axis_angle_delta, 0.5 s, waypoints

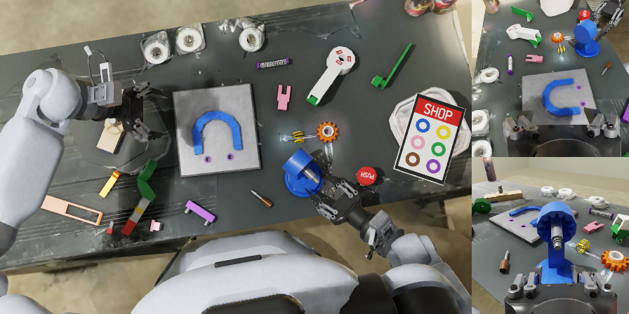R 252 -215 55, 71 51 -50, 59 -81 0, 47. L 444 97 199, -6 -61 -79, -99 15 -4, 81. Camera 118 1 1500, 16 -3 -99, -18 -98 0

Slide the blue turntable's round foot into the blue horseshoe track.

right position: 0.0 0.0 0.0; rotation: 0.90 -0.42 0.13 0.1; gripper: 4.6
left position: 0.9 -2.4 -1.4; rotation: 0.18 0.09 -0.98 13.5; gripper: 8.0
